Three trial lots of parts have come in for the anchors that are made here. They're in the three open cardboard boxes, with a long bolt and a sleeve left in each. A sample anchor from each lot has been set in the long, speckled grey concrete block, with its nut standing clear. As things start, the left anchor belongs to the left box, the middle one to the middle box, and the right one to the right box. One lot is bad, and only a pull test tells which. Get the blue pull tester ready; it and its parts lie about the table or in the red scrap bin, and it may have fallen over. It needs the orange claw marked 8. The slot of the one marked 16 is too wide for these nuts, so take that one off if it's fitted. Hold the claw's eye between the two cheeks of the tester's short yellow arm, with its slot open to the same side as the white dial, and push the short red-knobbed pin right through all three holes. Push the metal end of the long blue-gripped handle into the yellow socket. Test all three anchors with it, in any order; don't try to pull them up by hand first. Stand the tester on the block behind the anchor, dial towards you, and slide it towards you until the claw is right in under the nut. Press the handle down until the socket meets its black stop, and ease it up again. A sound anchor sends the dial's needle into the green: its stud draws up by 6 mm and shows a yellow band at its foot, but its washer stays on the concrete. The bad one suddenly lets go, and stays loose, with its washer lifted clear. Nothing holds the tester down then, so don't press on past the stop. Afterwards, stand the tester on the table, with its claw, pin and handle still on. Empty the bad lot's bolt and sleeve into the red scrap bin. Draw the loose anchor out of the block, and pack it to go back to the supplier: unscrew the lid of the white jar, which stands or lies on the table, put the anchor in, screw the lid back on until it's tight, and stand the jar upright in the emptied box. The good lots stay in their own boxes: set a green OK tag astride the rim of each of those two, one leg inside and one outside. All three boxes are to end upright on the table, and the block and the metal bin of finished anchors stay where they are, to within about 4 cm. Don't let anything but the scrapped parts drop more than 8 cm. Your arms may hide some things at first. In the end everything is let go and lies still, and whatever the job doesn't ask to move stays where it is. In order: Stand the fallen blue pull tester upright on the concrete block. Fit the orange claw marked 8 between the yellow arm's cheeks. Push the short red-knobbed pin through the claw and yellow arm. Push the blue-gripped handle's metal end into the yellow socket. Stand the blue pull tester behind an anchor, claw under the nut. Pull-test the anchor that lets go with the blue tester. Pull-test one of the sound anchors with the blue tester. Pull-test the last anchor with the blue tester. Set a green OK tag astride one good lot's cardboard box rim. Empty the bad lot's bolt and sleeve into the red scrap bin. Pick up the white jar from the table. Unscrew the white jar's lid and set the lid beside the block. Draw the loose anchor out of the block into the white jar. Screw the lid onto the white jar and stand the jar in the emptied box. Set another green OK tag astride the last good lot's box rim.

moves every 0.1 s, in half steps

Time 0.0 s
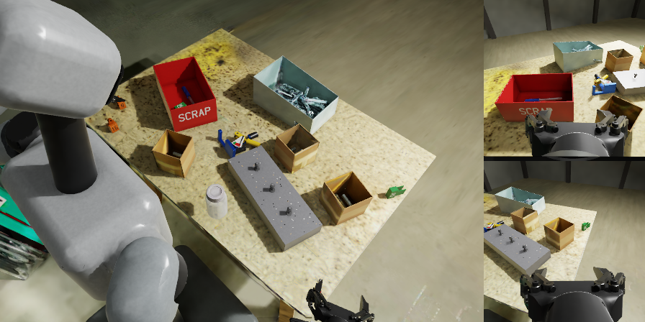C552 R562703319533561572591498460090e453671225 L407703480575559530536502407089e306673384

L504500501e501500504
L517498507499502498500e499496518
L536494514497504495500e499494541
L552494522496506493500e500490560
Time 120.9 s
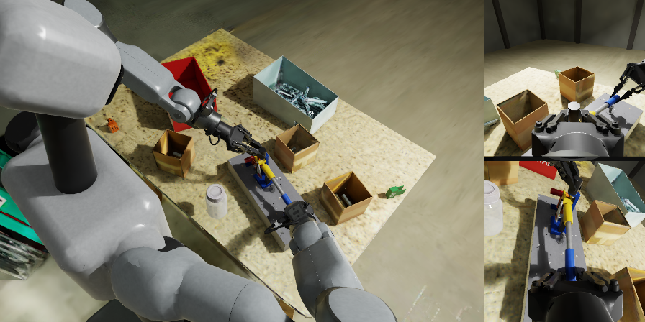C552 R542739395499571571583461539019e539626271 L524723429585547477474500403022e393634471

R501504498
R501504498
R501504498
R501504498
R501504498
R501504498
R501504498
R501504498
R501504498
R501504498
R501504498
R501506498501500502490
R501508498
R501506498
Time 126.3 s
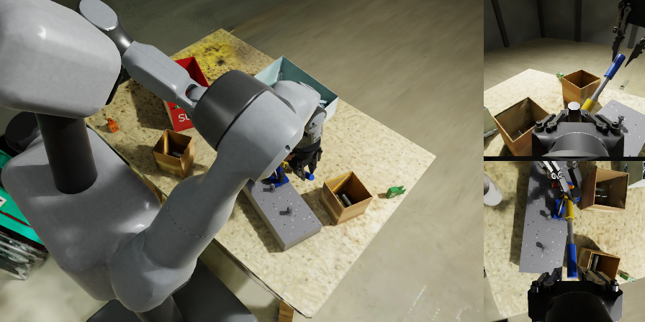C552 R551708398524597509576476561031e508578322 L536723429585548477474500404022e404634470

R518494480501504504500 L523482467
R520496481499504504500 L522482466
R520492487 L520482470
R520492487501504502500 L520482470
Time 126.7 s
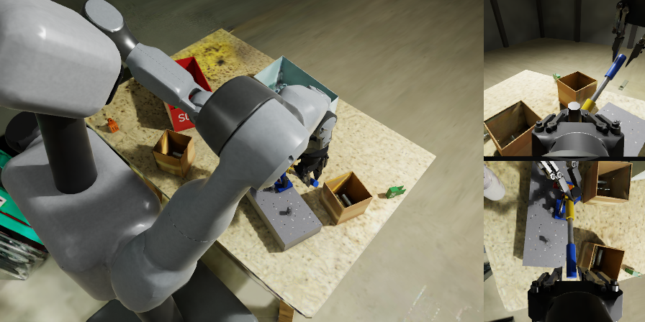C552 R553708393521598507578479560031e509579319 L539723424584548477474500404022e408635469

R519494484 L521484468
R521494485501504502500 L521484468
R516494486 L519484470
R518494488499502502500 L518484474
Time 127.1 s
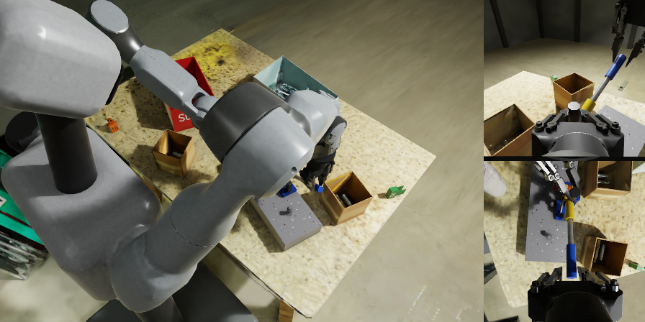C552 R556708389518598505579482558031e510579316 L541723420585548477474500404022e412635468

R515494490 L517484476
R516494494502502501500 L515484477
R512496493 L514484479
R514494493502502501500 L514484479
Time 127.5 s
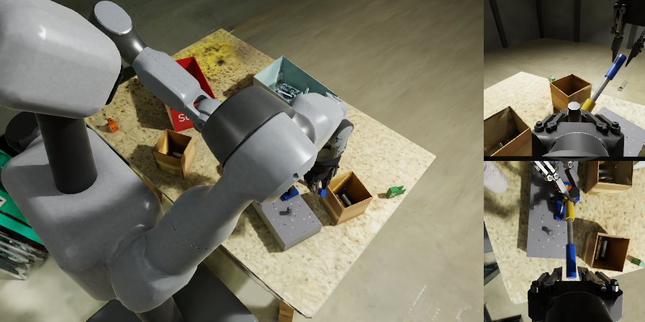C552 R558708386517598505580483557031e510579315 L543723417585548477474500404022e414635468

R512494495499502502500 L514484479
R511494499 L512484485
R510496501 L510484486
R507500498 L508486486
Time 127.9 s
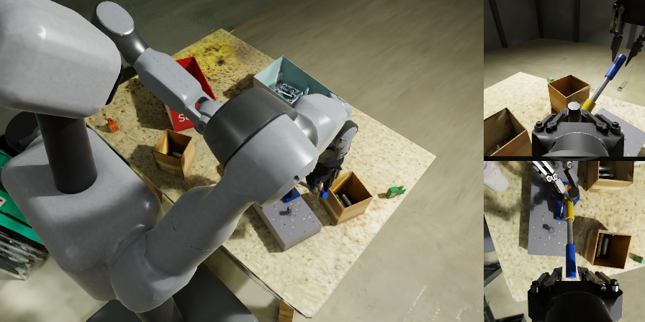C552 R559708384516599504581485557031e511579314 L543723415585548477474500404022e416635468

R505500497502502501500 L507486483
R503500497 L507488481
R502500494501502502500 L507488481
R502500494 L507488481
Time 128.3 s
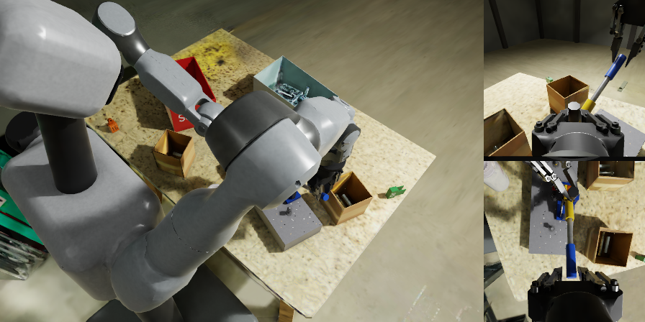C552 R559708383515599504582486556031e511579313 L544723414585548477474501404022e417636467

L507490483
R500498500 L502490484
R496500501 L497490487
R494500500 L495490486
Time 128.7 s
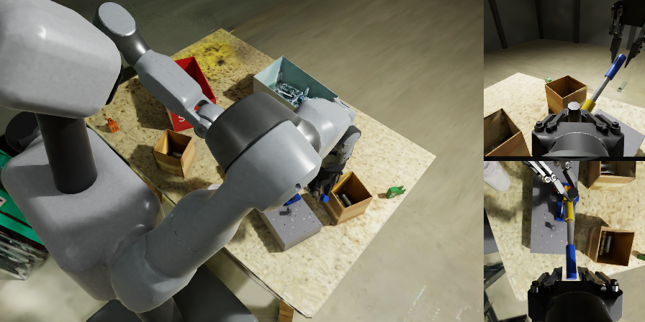C552 R558709382515599504582486556031e511579313 L543723412585548477474500404022e417636467

R494500500 L495492488
R494498500 L495492488
L499492489
L500492492
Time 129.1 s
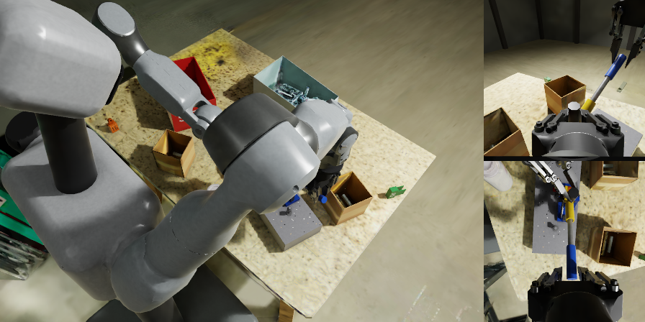C552 R557709381515599504582486556031e510579312 L542723411585547477474500404022e416636467

R501498502 L502492492
R501498502 L502492492
L502492492
L502492492
L502492492
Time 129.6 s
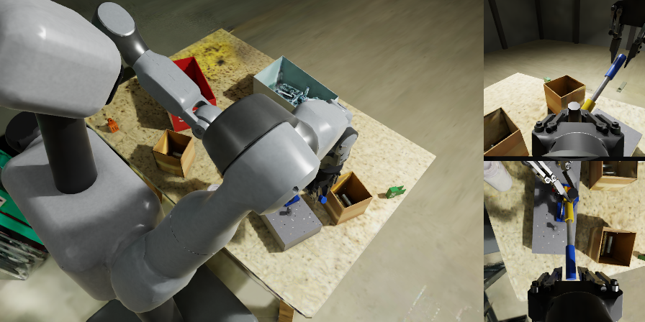C552 R557709381515599504582485556031e510579312 L542723411585547477473500404022e416636467

L504492495
L504492495
L503492497
L503492497
L504492499
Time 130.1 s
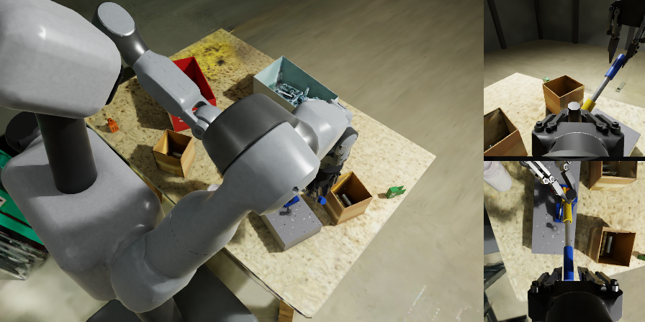C552 R557709381515599504582485556031e510579312 L542723410585547476473500404022e416636467

L504492499
L504492499
L504492499
L504492499
L504492499
L504492499
L504494501
L504496501
hold
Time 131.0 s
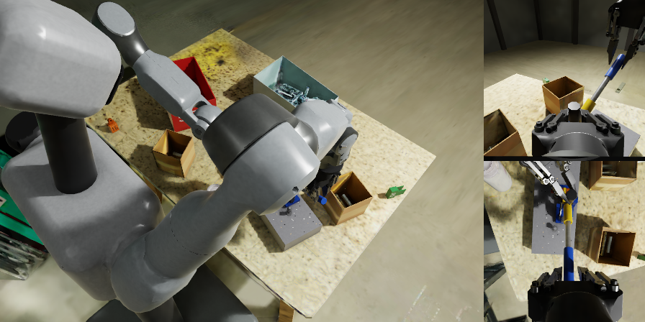C552 R557709381515599504582485556031e510579312 L542722410585547476473500404022e416636467

hold
hold
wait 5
R496502499 L495502496
R490502497 L489502495
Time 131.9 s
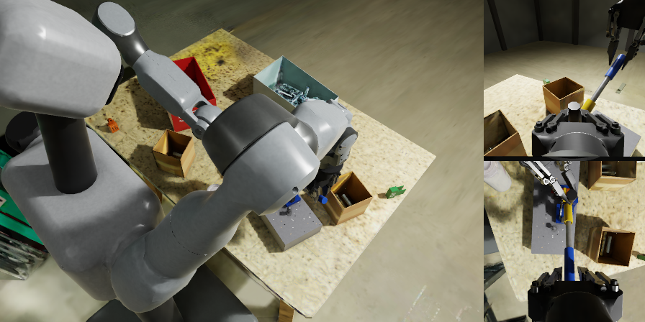C552 R557709381515599504582485555031e510579312 L542722410585546476473500404022e416636467

R488502497 L489504495
R488502497 L488504497
R489502495 L488502497
R487500494 L487502494
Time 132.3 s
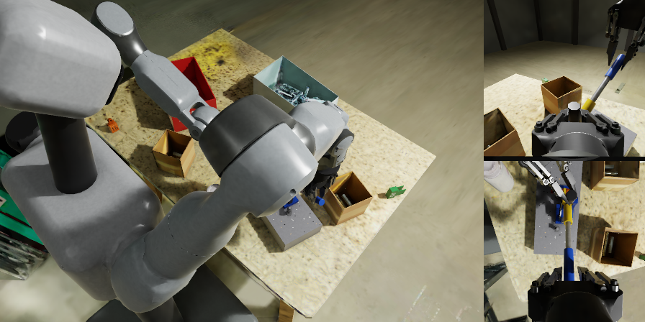C552 R555709381515599504582485555031e510579311 L540722409585546476473500404022e415636468

R487500494 L487502494
R489502495 L488502497
R489502495 L488504497
R491500495 L490502497
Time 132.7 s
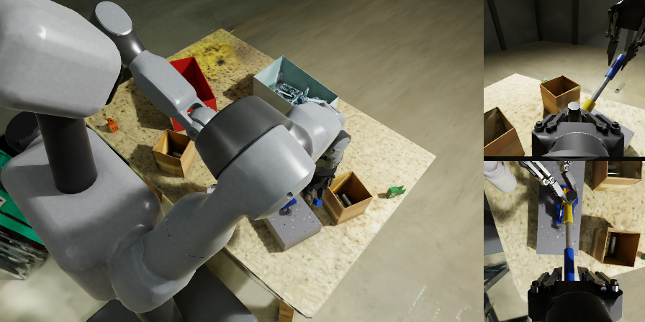C552 R553709380515599504582485555031e509578310 L539722408585546476473500404022e415636468

R491500495 L489502495
R489502495 L488502497
R489502495 L488504497
R491500495 L490504497
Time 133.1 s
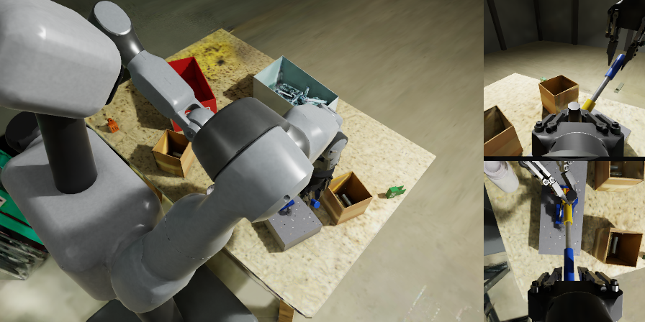C552 R552709379515599504582485555031e508578309 L537722407585546476473500404022e414635468

R493500496498500499492 L492502498
R493502496498500499492e492496506 L492502498
R494506498500498500470 L494506500
R496508499500498500474 L496510501
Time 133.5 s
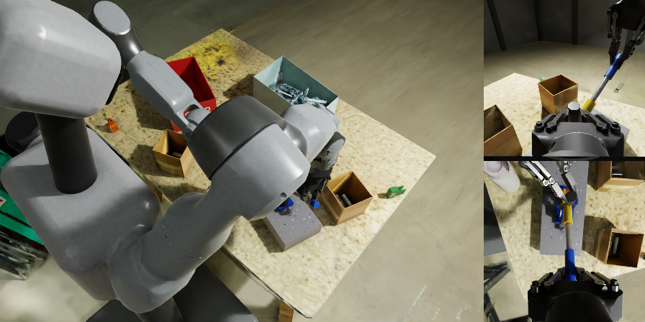C552 R551709379515599504582485556019e507577309 L536722407585546476473500404022e414635468

R499508498499500502481 L496510501
R499506498499500502481 L496508501
R499504498500500500481 L498506501
L498504501
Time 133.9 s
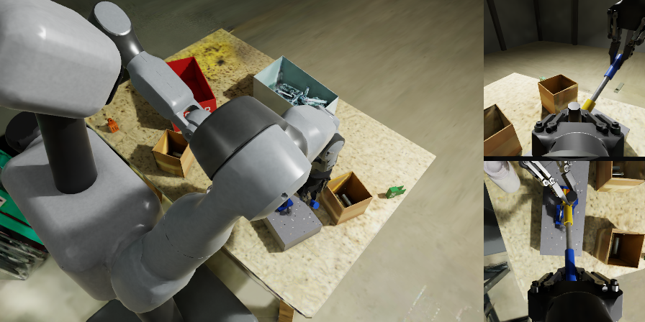C552 R551710379515599504582485556019e508577309 L536723407585546476473500404022e414636468

L498504501
L498504499
L498504501
L498504501
L498504499
L498504499
L498504501
L498504501
L498504501
R504510495505500505490 L498504501
R505520489512500508490 L498504501
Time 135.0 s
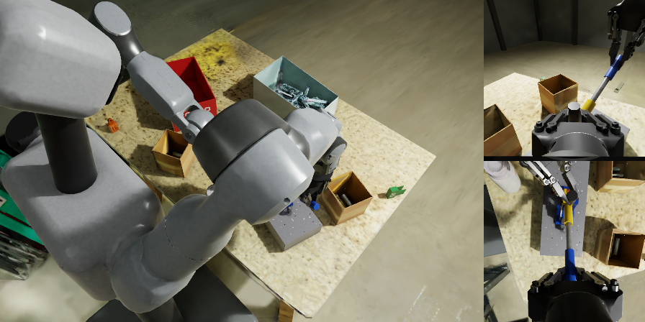C552 R551711378514599507582485556019e509578307 L536723407585546476473500404022e414636468

R506526487516500511490 L498504501
R506526487518500511490 L498504501
R505518491511502507490 L498504499
R503518490511502507490e533530449
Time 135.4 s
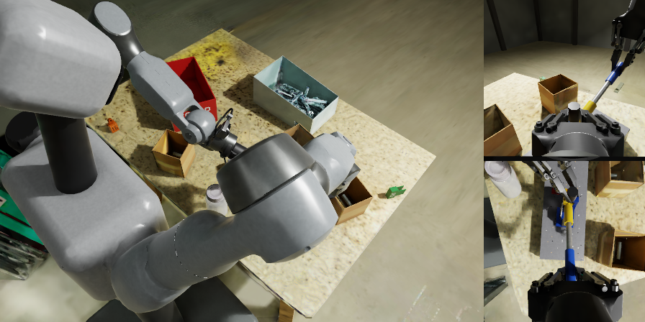C552 R552715376508598517582484554019e515583298 L536723407585546476473500404022e414636468

R504522493514500508490e539542434
R505528491518502511490
R505528491518502511490
R502516494511502505490
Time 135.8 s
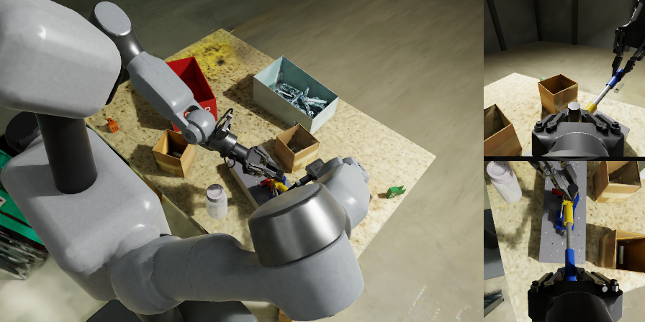C552 R553720374502596527583484553019e521591287 L536723407585546476473500404022e414636468

R502518494511502505490e528548443
R504524495514500508490e533564430
R504530495518502511490
R504530495518502511490
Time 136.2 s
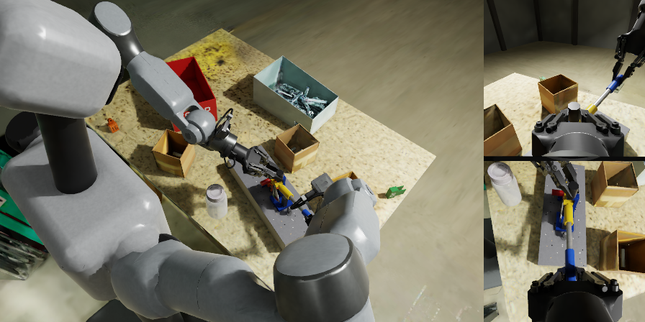C552 R554724373498593537584482551019e526600276 L536723407585546476473500404022e414636468

R503518497510502509490e519554453
R501518496510502509490e520562449
R502524499514502508490
R502528499514502508490
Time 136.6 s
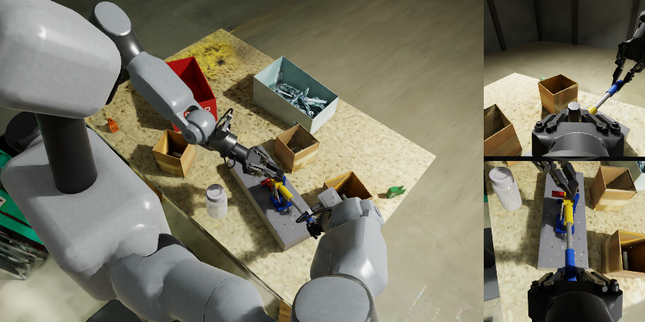C552 R554728373493589544585482550019e529610268 L536723407585546476473500404022e414636468

R502526499512502509490e512562458
R502522499512502508490e510566457
R502516499509502506490
R501514498507502506490
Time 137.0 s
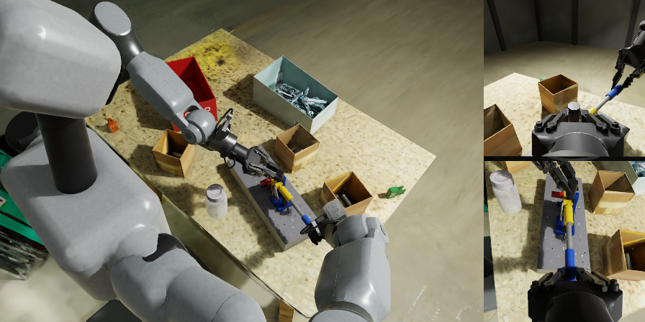C552 R554731373489586550586482548019e530620261 L536723407585546476473500404022e414636468

R500516500509500505490
R502518501509500505490e503546474
R502516501507502506490e502546476
R502514501507502506490
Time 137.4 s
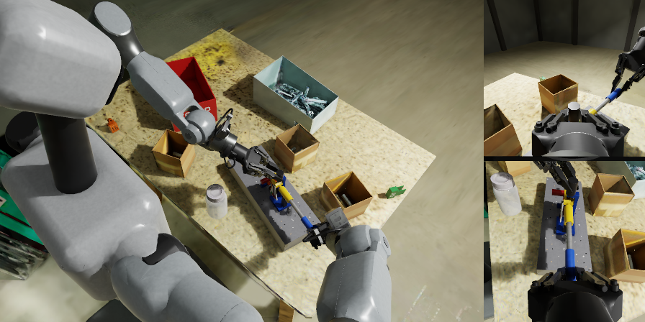C552 R554734373487583555586482547019e531626258 L536723407585546476473500404022e414636468

R500512500507502504490
R502510501507500504490
R502510501505500504490
R502510501505500504490
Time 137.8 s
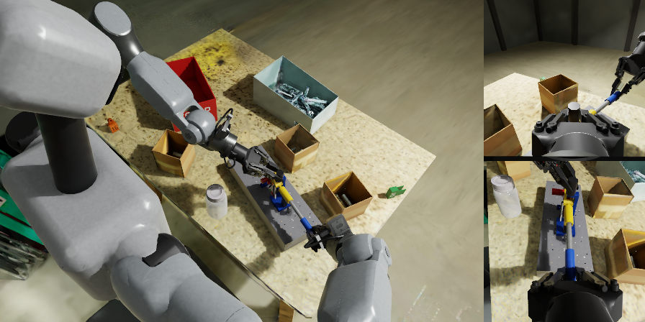C552 R554736373485580558587482547019e531629257 L536723407585546476473500404022e414636468

R502510499505500504490
R502510499
R502510499503502503490e505498505
R502510499505500504490e504498507
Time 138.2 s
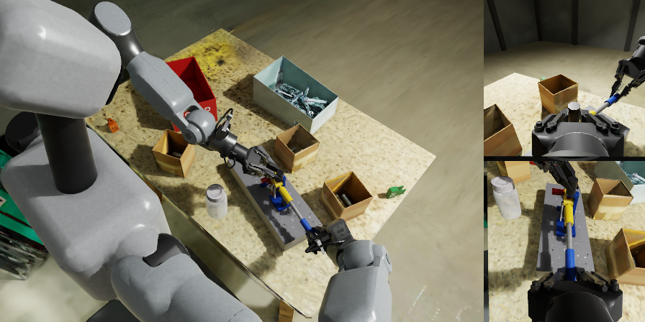C552 R554738373483577561587483546019e532631256 L536723407585546476473500404022e414636468

R502510499505500504490
R504510499505500504490
R504510499
R502508499e503498505
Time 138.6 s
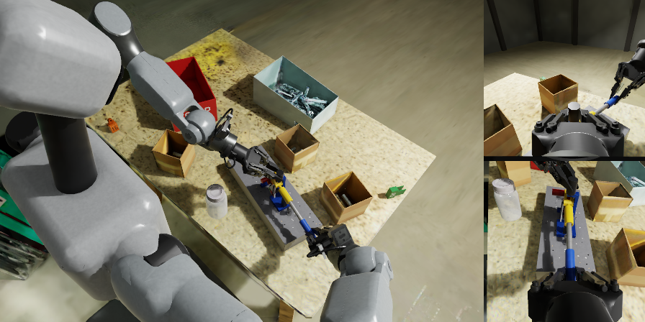C552 R554739373481575564587483546019e532633257 L536723407585546476473500404022e414636468

R504504499e502492507
R503504497
R503504497
R503504497
R503504497
R503504497
R503504497
R503504497
R503504497
R503504497
R503504497
R503504497
R503492497493502496490
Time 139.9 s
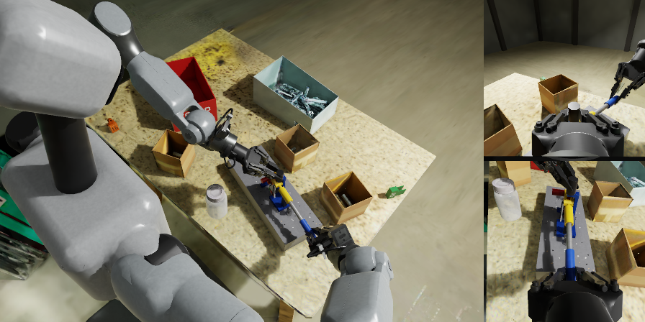C552 R554739373482575563587483546019e532631258 L536723407585546476473500404022e414636468

R504480495488502492490
R505472495484500489490
R505470495482500489490
R505476497488498492490
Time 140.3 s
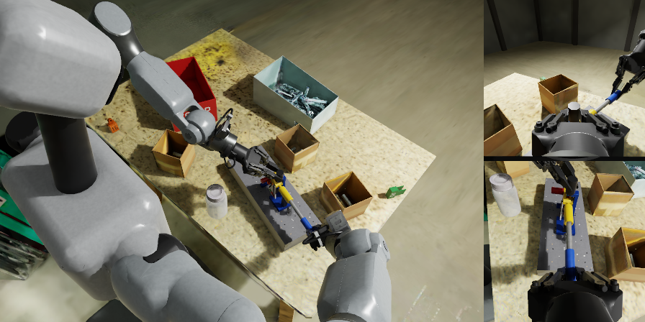C552 R554735372487583555587483547019e531623260 L536723407585546476473500404022e414636468

R504476499488498492490
R502474501486500492490e495484505
R502470501484498489490e495486503
R501466504484498489490
